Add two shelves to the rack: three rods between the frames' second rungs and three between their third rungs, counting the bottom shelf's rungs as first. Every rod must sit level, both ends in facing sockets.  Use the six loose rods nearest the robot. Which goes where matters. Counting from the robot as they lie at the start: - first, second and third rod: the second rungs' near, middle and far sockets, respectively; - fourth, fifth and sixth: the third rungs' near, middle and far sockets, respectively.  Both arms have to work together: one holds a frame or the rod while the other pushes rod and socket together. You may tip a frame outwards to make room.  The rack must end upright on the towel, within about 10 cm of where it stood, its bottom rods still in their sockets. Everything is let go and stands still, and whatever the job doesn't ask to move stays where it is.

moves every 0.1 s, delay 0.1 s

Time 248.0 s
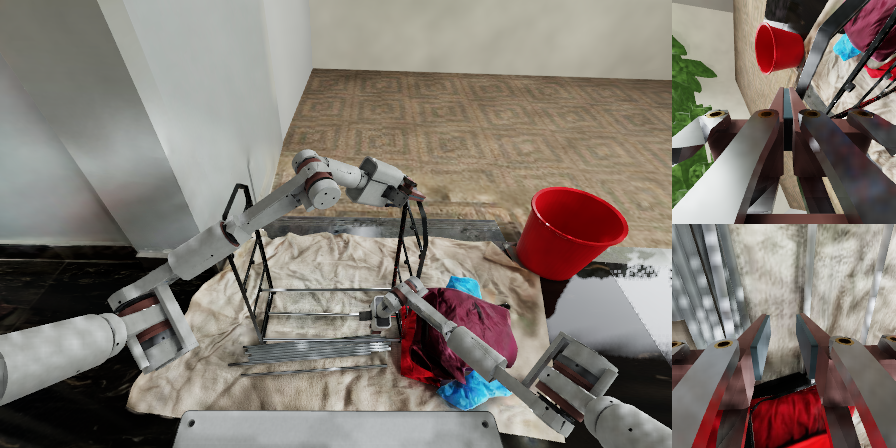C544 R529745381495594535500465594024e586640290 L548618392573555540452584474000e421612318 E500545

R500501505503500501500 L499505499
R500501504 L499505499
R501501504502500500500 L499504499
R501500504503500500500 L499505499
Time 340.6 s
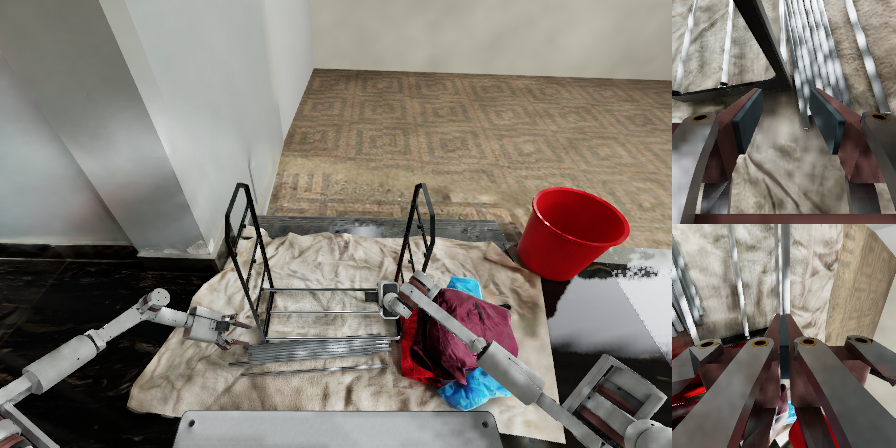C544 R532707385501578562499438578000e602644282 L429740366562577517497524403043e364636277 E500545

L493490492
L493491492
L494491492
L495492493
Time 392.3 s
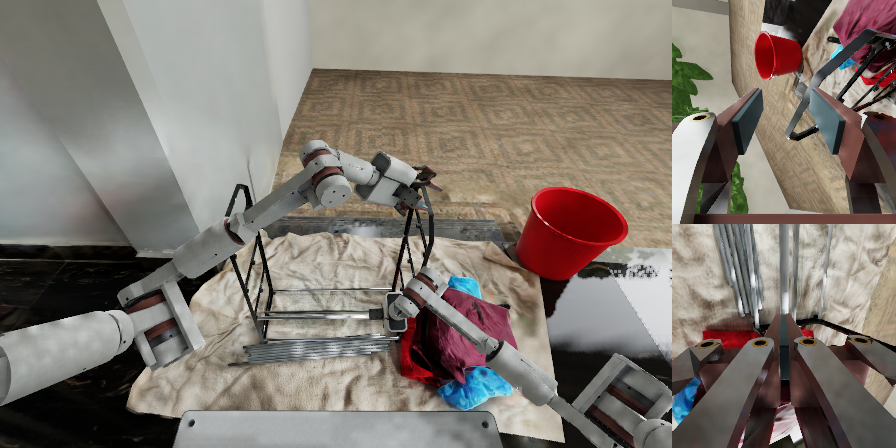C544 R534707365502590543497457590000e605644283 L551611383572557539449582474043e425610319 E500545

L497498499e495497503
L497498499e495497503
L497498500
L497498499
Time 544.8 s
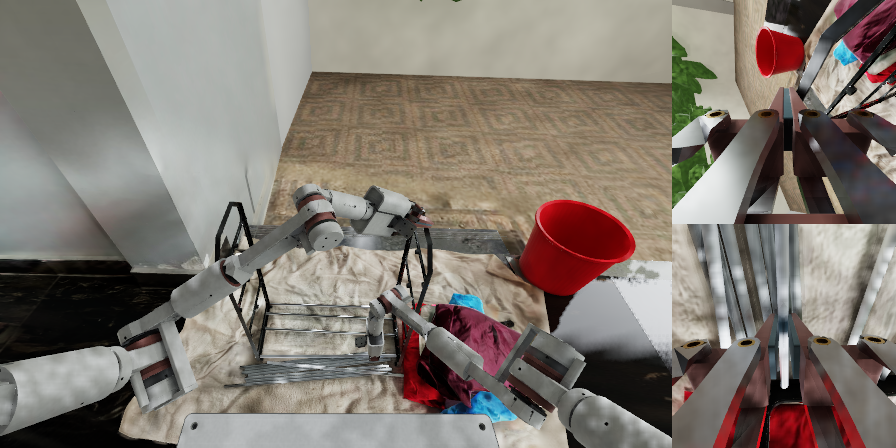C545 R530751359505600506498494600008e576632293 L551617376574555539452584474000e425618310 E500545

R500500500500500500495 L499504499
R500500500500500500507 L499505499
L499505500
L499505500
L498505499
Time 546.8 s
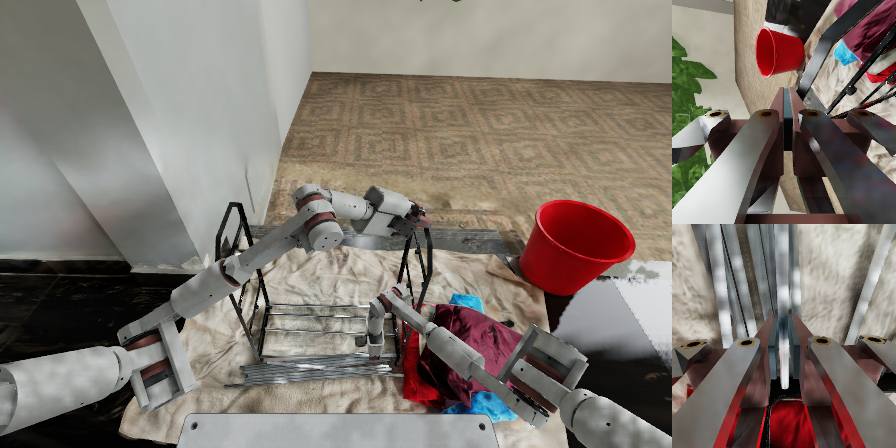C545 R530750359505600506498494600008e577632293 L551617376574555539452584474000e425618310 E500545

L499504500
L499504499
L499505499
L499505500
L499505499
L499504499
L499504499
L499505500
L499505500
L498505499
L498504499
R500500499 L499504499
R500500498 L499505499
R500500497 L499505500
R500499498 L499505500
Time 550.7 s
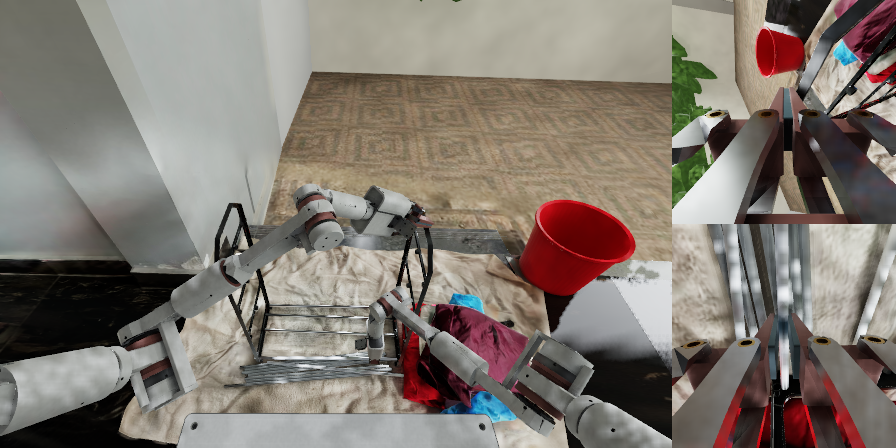C545 R530749356505600506500494600008e580634291 L551617376574555539452584474000e425618310 E500545

R500500498500501500500 L499505500
L499505500
L499505499
L499505499
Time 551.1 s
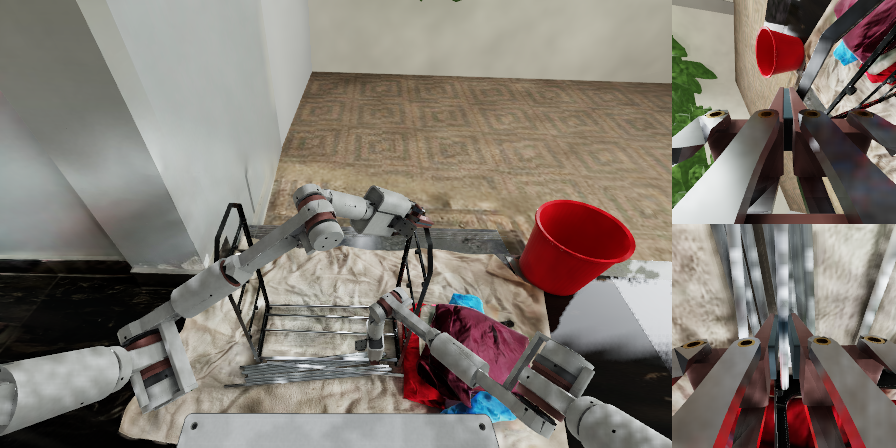C545 R530749355505600506501494600008e580634291 L551617376574555539452584474000e425618310 E500545

L499505499
L499505499
L499504499
L498504500
L499505500
L499505499
L499504499
L499505499
L498505500
L499505499
R500500499 L499504499
R500500498 L499505499
L499505499
R500500499500501500500 L499505500
R500500498 L499504500
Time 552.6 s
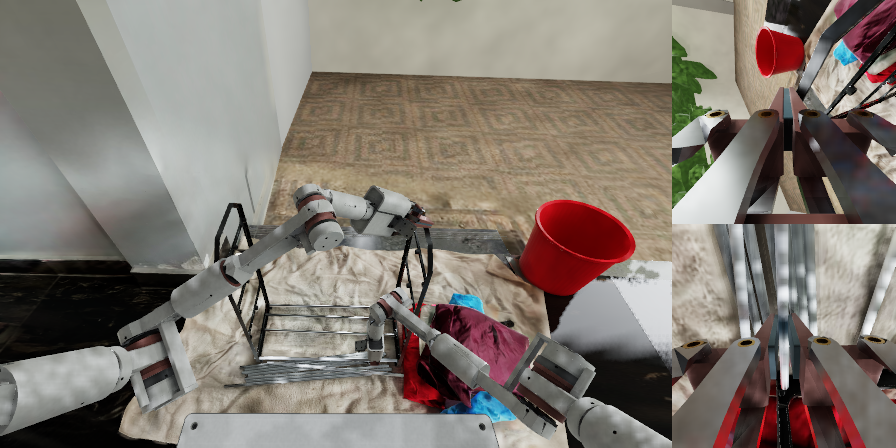C545 R530749355505600506502494600008e580635290 L551617376574555540452584474000e425618310 E500545

L498505499
R500500498 L498505499
L499505499
L499505499
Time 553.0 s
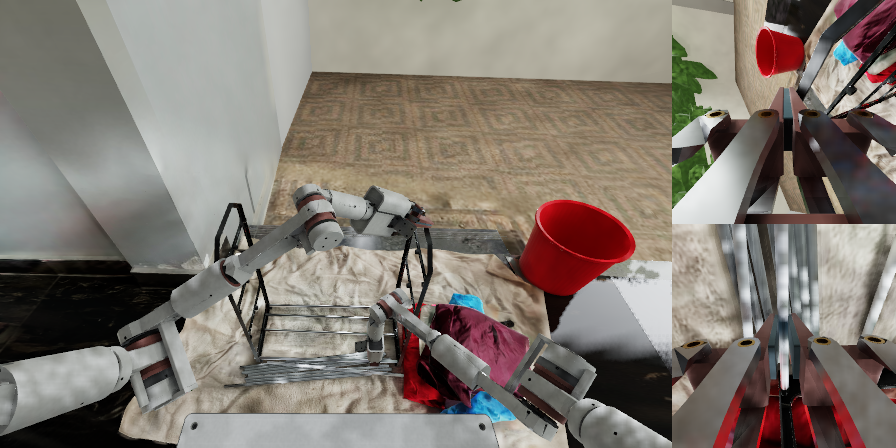C545 R530749354505600506502494600008e581635290 L551617376574555539452584474000e425618310 E500545

L499504500
L499505499
L499505499
L499504499
L499504500
L499505500
L499505499
L498505499
L499505500
L499504500
L499505499
L499505499
L498505499
R501500500 L498505499
L499505499
R501500500 L499504500
R501500500 L499504500
R502501500 L499505499
L499505499
R502500500 L499505499
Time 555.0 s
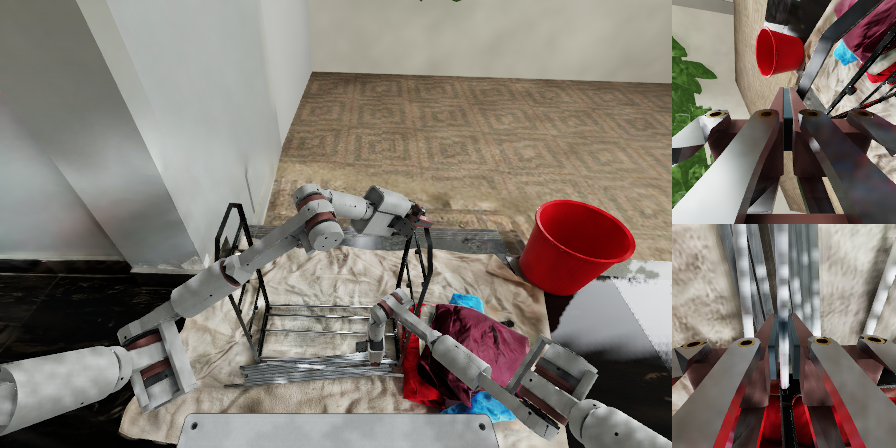C545 R530749354505600506502494600008e581635290 L551617376574555539452584474000e425618310 E500545

L499505499
L499505499
L499505499
L499504499
L499505500
L499505500
L499505499
L498504499
L498504499
L499505500
L499505500
L499505499
L499504499
L499505499
L499505500
L499504500
R501500500 L498505499
L499505499
R501500500 L499504499
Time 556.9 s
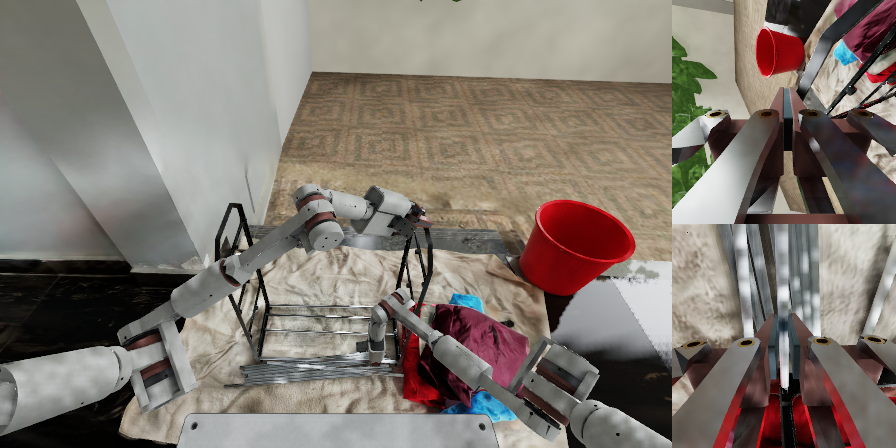C545 R530749354505600506502494600008e582635290 L551617376574555539452584474000e425618310 E500545

L499505499
L499505500
L499504500
L499505499
L499505499
L498505500
L498504499
L499505499
L499505499
L499505499
L499504500
L499504500
L499505499
R500500499 L499505499
L499505499
R501501500 L499505499
R500501500 L499504499
L499504500
L499505499
L499505499
L499505500
L499505500
L499504499
L499504499
L498505499
L498505499
L499504500
L499505500
L499505499
L499504499
L499504499
L499505499
R499500499 L499505500
R500501500 L499504500
L499505499
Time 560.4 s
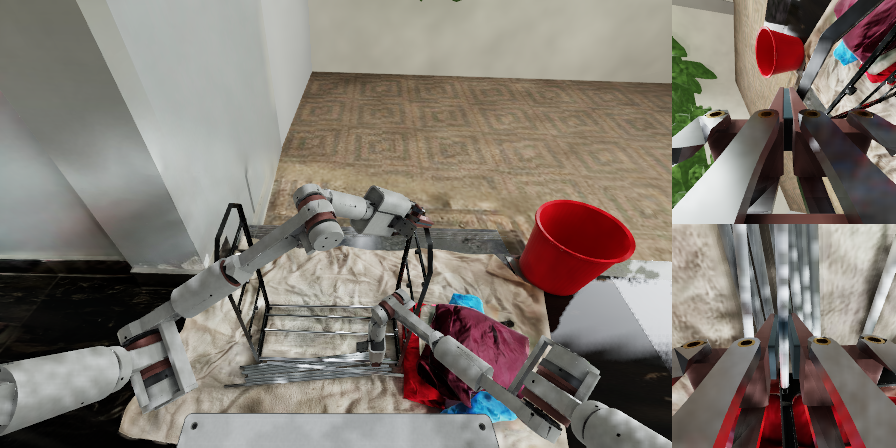C545 R531749354505600506502494600008e582635290 L551617376574555539452584474000e425618310 E500545

R500500499 L499505499
L499505499
R499501500 L498504500
L499505499
L499505499
L499504499
L499505499
L499505500
L499505500
L499505499
L498504499
L498504499
L499505499
L499505499
L499505500
L499504500
R501500500 L499504499
L499505499
L499505500
R501500500 L499504500
L499504499
L498505499
L499505499
L499505500
L499505500
L499504499
L499504499
L499505499
L498505500
L499504500
L499505499
L499505499
L499505499
L498505499
L498504500
R501500500 L499504500
L499505499
L499505499
R501500500 L499505500
L499505500
R501500500 L499504499
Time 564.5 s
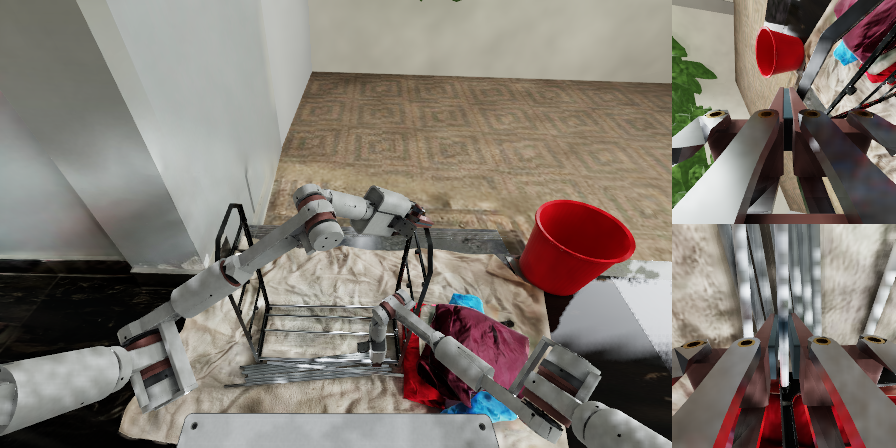C545 R531750354505600506502494600008e582635289 L551617376574555539452584474000e425618310 E500545

L498504499
L499505499
L499505500
L499504500
L499504499
L499505499
L498505500
L499504499
L499505499
L499505500
L499505499
L499505499
L499504500
R501500500500501500514 L498504500
R500500500500501500509 L498505499
R500500500500500500505 L499505499
L499504499
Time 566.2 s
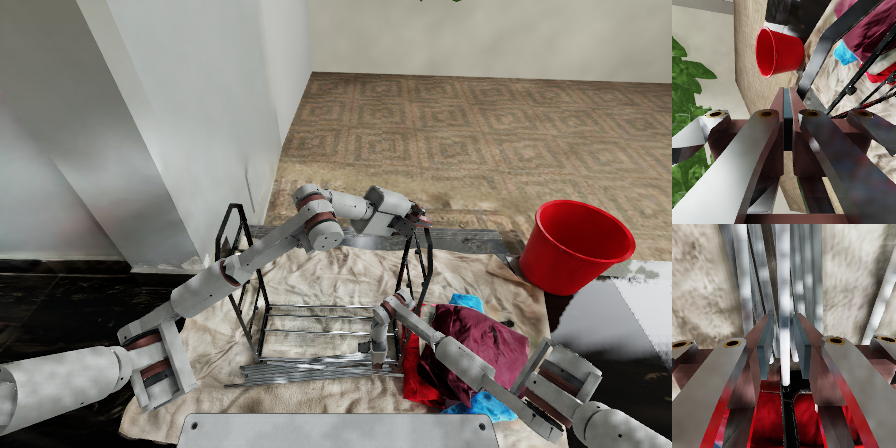C545 R532750354505600506502494600018e583636289 L551617376574555539452584474000e425618310 E500545

L499504500
L499505499
L499504499
L499505499
R500499501 L499505500
R500498500 L499504500
R500493500 L499505499
R500488500 L499505499
R500488506502500500507 L499504499
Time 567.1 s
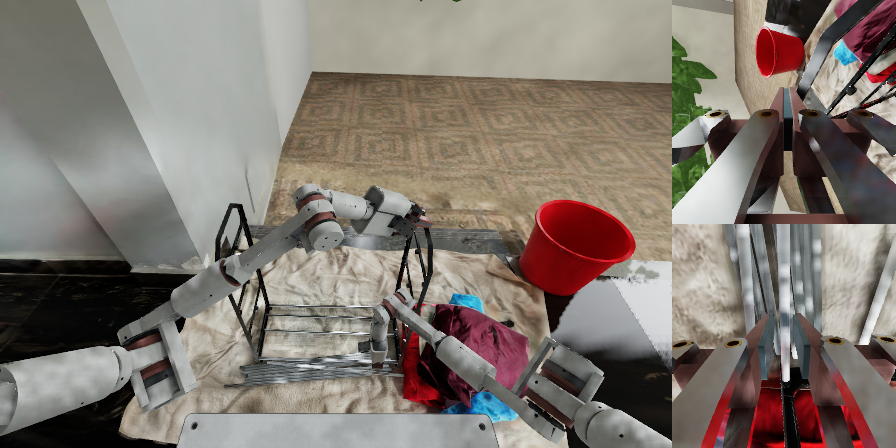C545 R532747353505600506502494600017e584636289 L551617376574555539452584474000e425618310 E500545

R501491510503500500507 L499505499
R501494508502500500506 L499505499
R501497510503501499500 L498505500
R501499514505501499500 L499504500
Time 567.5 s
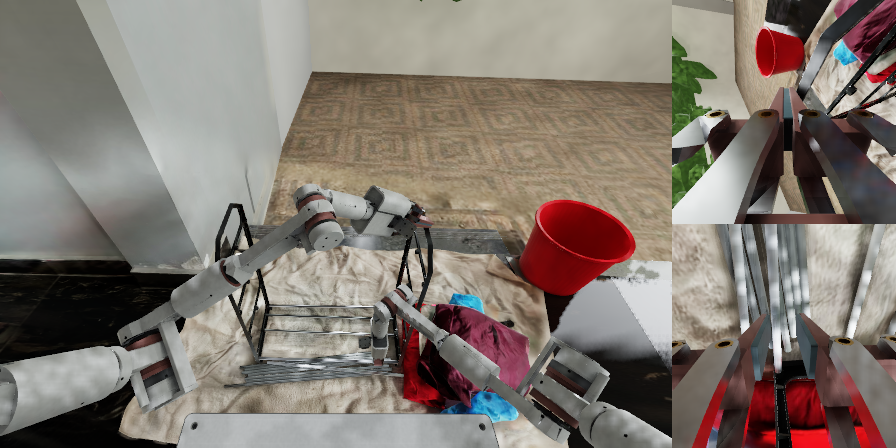C545 R533745357506599510503490599024e585636290 L551617376574555539452584474000e425618310 E500545

R501500515505500500500 L499505499
R502501514504500500500 L499505499
R501500511503500499500 L499505499
R501500511504500499500e495501498 L499504499
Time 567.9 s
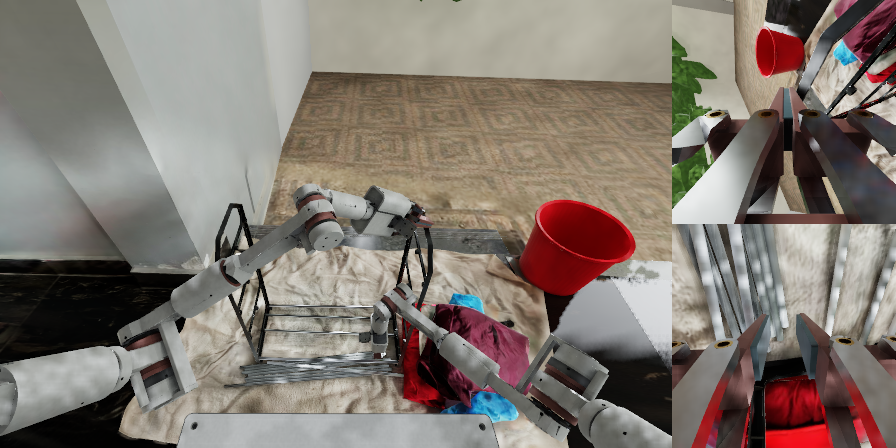C545 R533745363507599516503484599024e585635290 L551617376574555539452584474000e425618310 E500545

R500500512504500500500e495501497 L499505499
R500501510503500500500 L499505500
R501501510503500499500 L499504500
R501501510503500499500 L498505499
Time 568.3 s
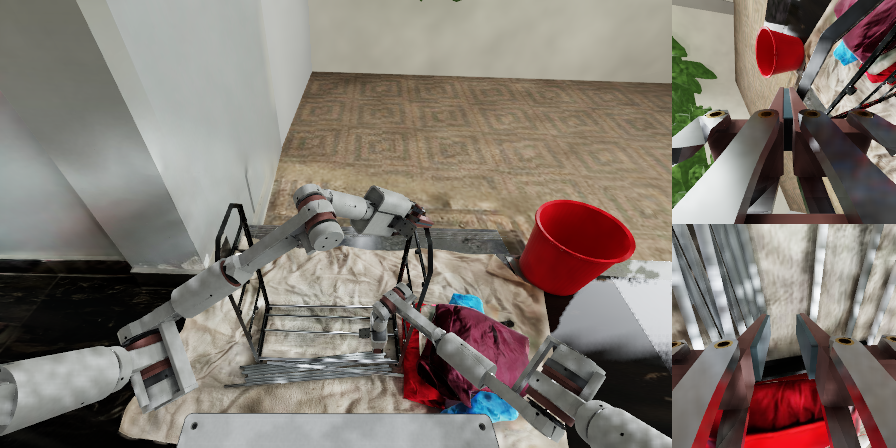C545 R533745368507597521503478598024e583635290 L551617376574555539452584474000e425618310 E500545

R500500509503500500500 L498505499
R500500507 L499504499
R501500506502500500500 L499504500
R501500506503500499500 L499505500
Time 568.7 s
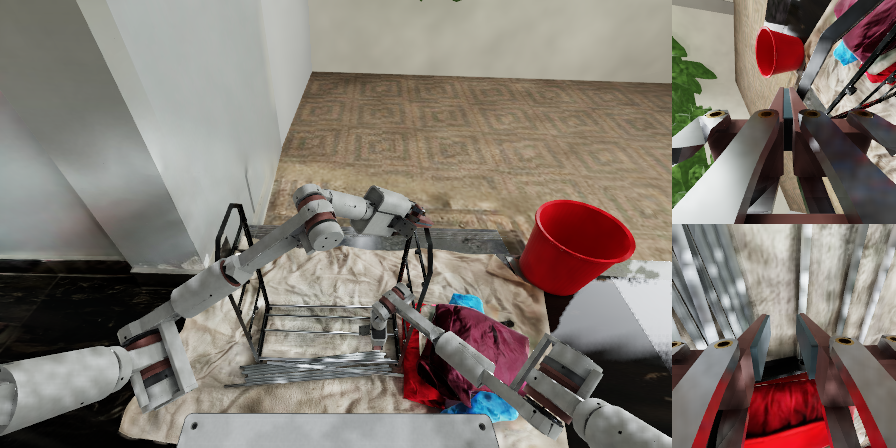C545 R534745371507597525503475597024e583635291 L551617376574555539452584474000e425618310 E500545

R501500506 L499505499
R500500505501500500500 L499504499
R500500505502500500500 L499505500
R500500505 L499505499
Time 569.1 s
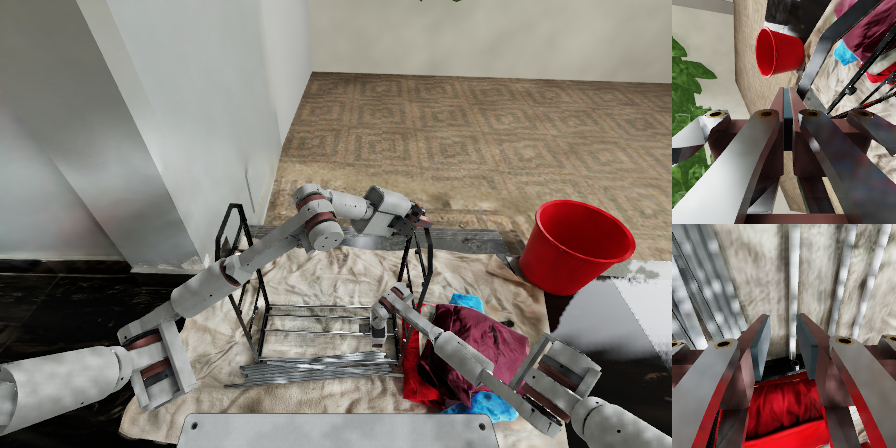C545 R534745373508596528503472596024e582634291 L551617376574555539452584474000e425618310 E500545

R501501504 L499505499
R500500504501500500500 L499505499
R500500504502500500500 L498504499
R500500504 L498505500
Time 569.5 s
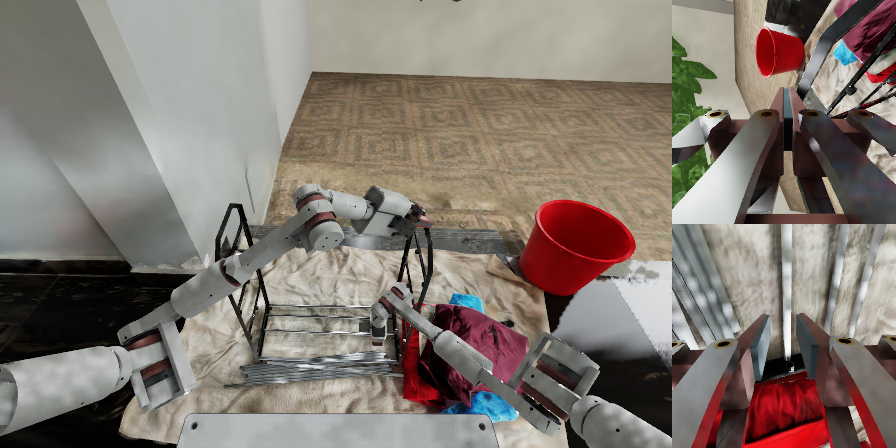C545 R534745375508595529503470595024e582634291 L551617376574555539452584474000e425618310 E500545

R500500504501500500500 L499505500
R500500504502501500500 L499505499
R501500504 L499505499
R500501503 L499504500
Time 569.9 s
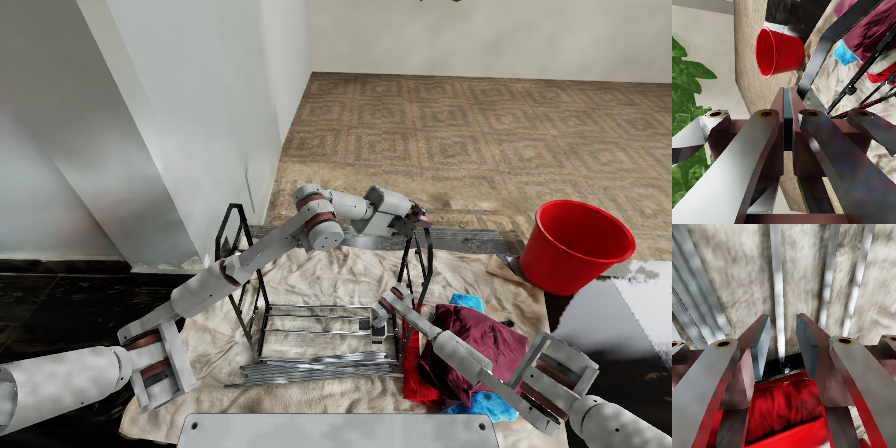C545 R534745377508595531504468595024e581634292 L551617376574555539452584474000e425618310 E500545

R500501504501500499500 L499504500
R500500503 L499505499
L499505499
L499505499
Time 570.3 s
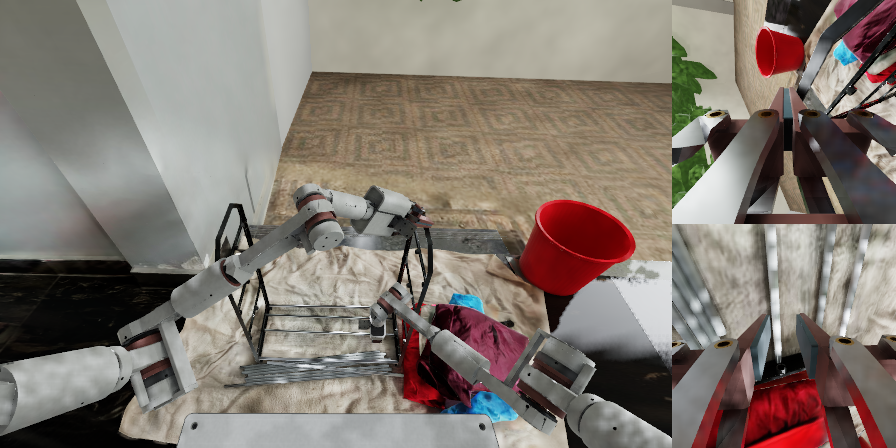C545 R534746378509594532504467594024e580634292 L551617376574555539452584474000e425618310 E500545

L499504499
L498505500
L499505499
L499504499
L499504500
L499505500
L498505499
L498505499
L499505499
L499505499
L499505499
R500501500 L499504500
R500503499 L499504500
R499504499 L499505499
R499503499499499500500 L499505499
R499503499 L499505499
R499504500 L499505500
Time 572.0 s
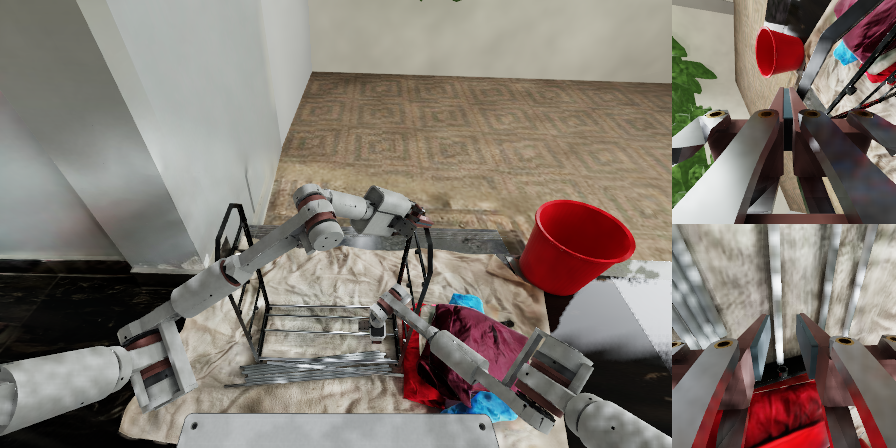C545 R534747377509594532503468595024e579633292 L551617376574555539452584474000e425618310 E500545

R499504499 L499505499
R499502499 L499504499
R499503499499500500500 L498504500
R499504499 L499505499
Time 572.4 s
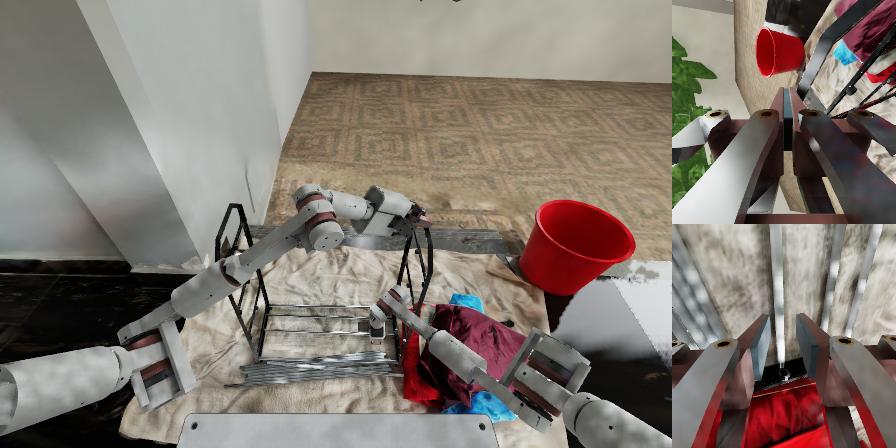C545 R534748377509595531503469595024e578633292 L551617376574555539452584474000e425618310 E500545

R499504500 L499505499
R499503500 L499505499
L499504499
L498505500
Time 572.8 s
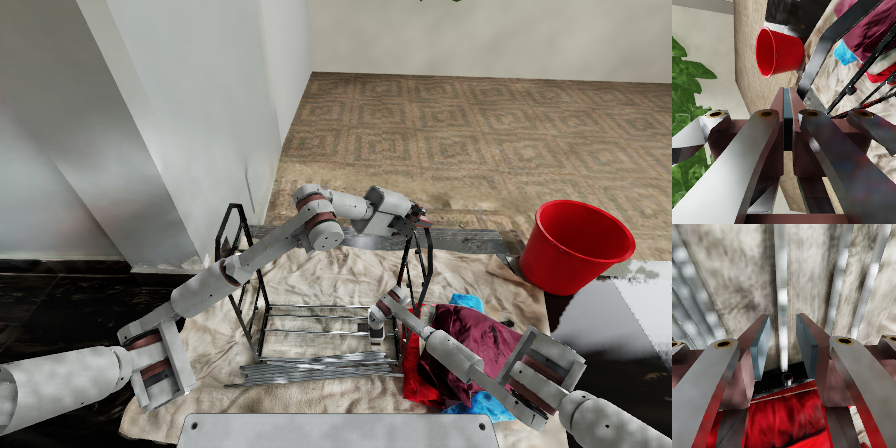C545 R533750377509595531503469595024e577632293 L551617376574555540452584474000e425618310 E500545

L499505500
L499504499
L499504499
L499505499
L499505499
L499505500
L499505500
L498505499
L498504499
L499504499
L499505500
L499505500
R500501500499499500496 L499505499
R501503501 L499505499
R501502501 L499505499
R500503500 L499505500
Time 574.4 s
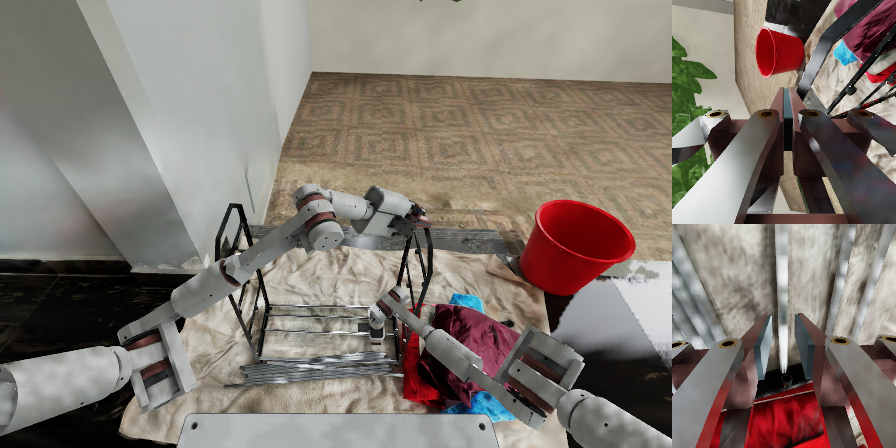C545 R533750377509595530502469595020e576632293 L551617376574555540452584474000e425618310 E500545

R500504501 L499504500
R500502500 L499504499
R500502500 L498505499
R500504501 L499505499
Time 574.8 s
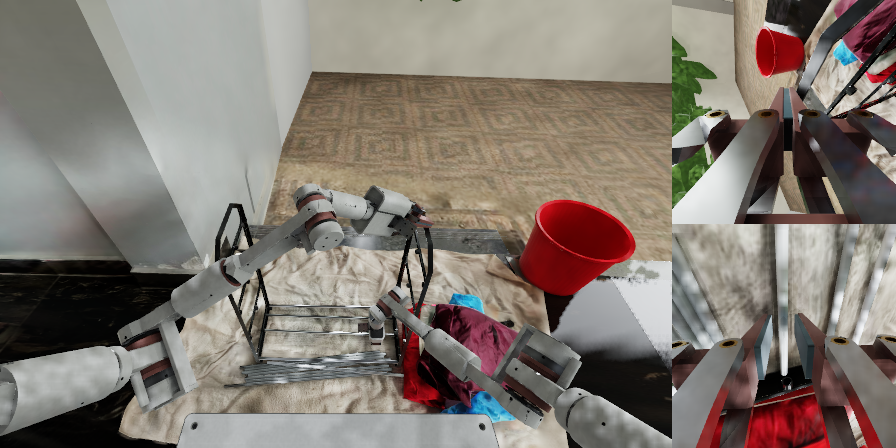C545 R533751377509595530502469595020e575631293 L551617376574555539452584474000e425618310 E500545

R500503500 L499505499
R500501500 L499505499
L499505500
L498504500
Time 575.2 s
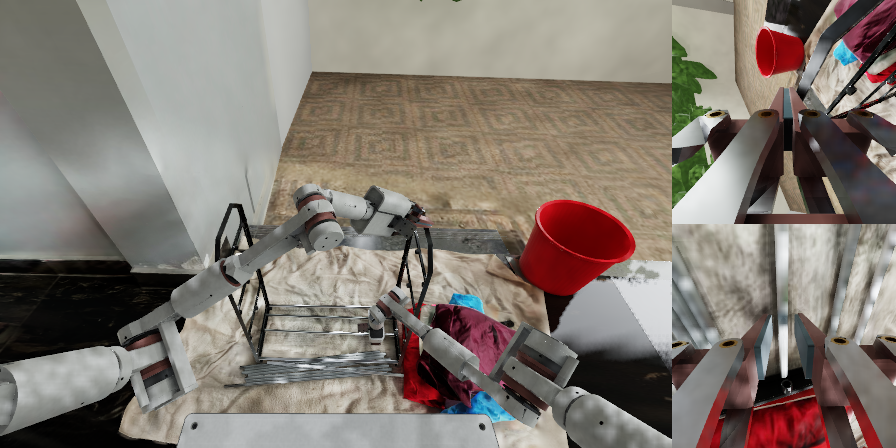C545 R533752378509595530502470595020e574631294 L551617376574555539452584474000e425618310 E500545

L499504499
L499505499
L499505499
L499505499
L499505499
L499505500
L498505500
L498504499
L499504499
L499505499
L499505500
R500500500500500500495 L499505500
R500500500500500500495 L499505499
R500500500500500500495 L499504499
R500500500500500500495 L499505499
R500500500500500500495 L499505499
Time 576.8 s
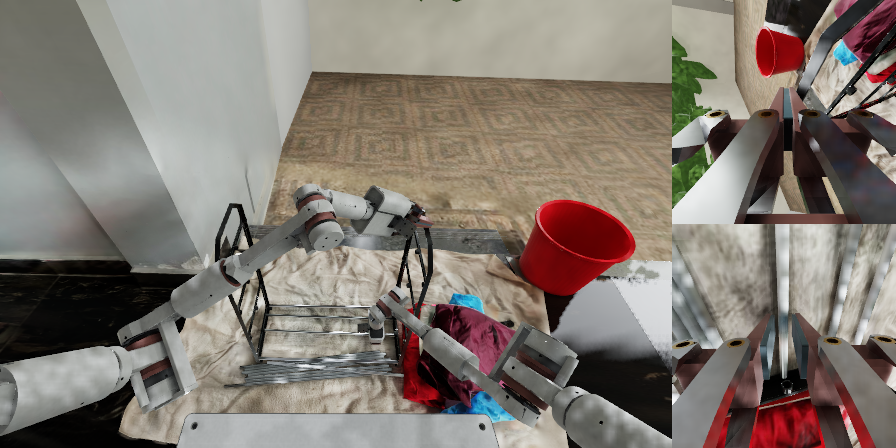C545 R533752378509595530502470595014e574631294 L551617376574555539452584474000e425618310 E500545

R500500500500500500495 L498504500
R500500500500500500495 L498504500
R500500500500500500495 L499505499
R500500500500500500495 L499505499
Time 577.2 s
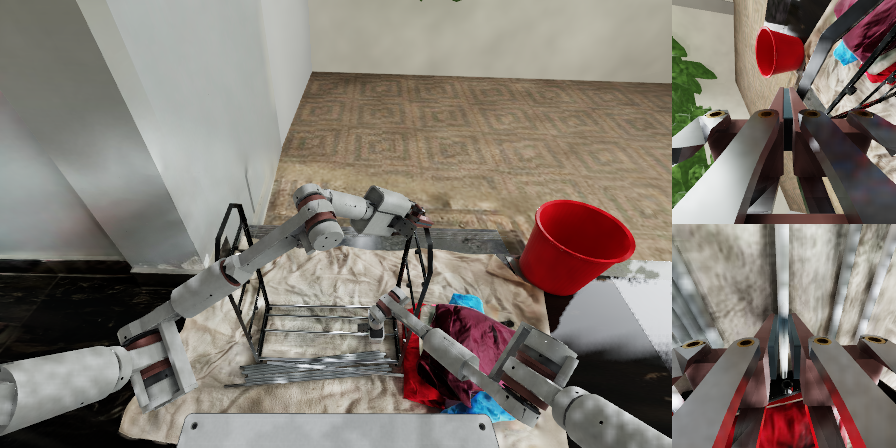C545 R533752378509595530502470595008e574631294 L551617376574555539452584474000e425618310 E500545

R500500500500500500495 L499505499
R500500500500500500495 L499505499
R500500500500500500507 L499505500
L499504499
L499505499
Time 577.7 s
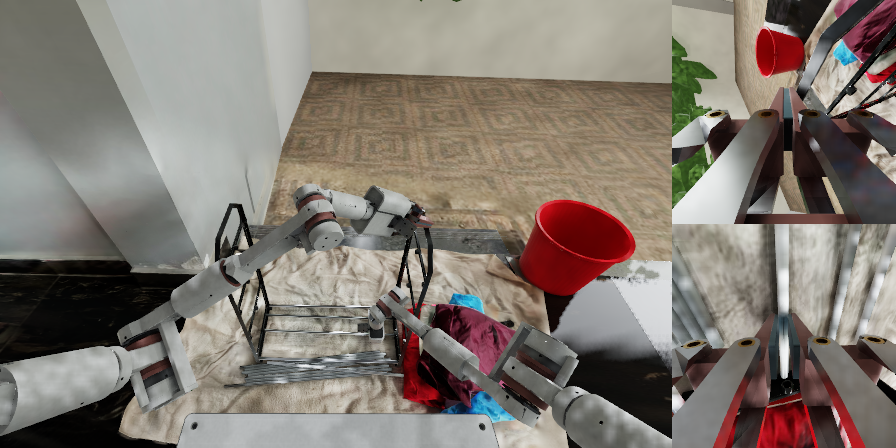C545 R533752378509595530502470595008e573631294 L551617376574555539452584474000e425618310 E500545

L499505499
L498505500
L499504500
L499505499
L499505499
L499504499
L498505500
L499505499
L499505499
L499505500
R500500500 L499504499
R499500499 L499505499
R499500500 L499505499
R499500500 L499505499
R498500500 L499505499
R498500500 L498504500
L498504500
L499505499
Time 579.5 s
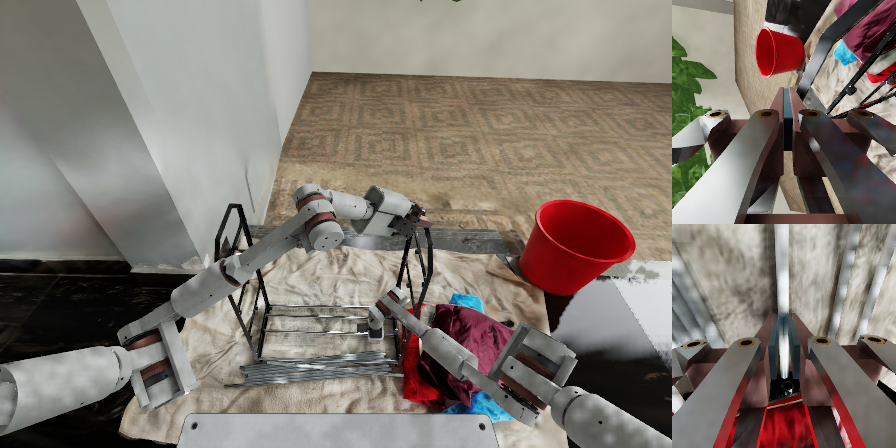C545 R533752378509595530502470595008e573631294 L551617376574555539452584474000e425618310 E500545

L499505499
L499505499
L499505499
L499504500
L499505500
L499505499
L498504499
L498505500
L499505499
L499505499
L499504499
L499504499
L499505500
R499500500 L499505500
L499505499
L499505499
L499504500
L499504500
L499505499
L498505499
L499505499
L499504499
L499504499
L499505500
L499505500
L499504499
L499505499
L499505499
L498505499
L499504500
R499499499 L499504499
R500499497 L499505499
R500500496500502500500 L499505499
R501500495 L499505500
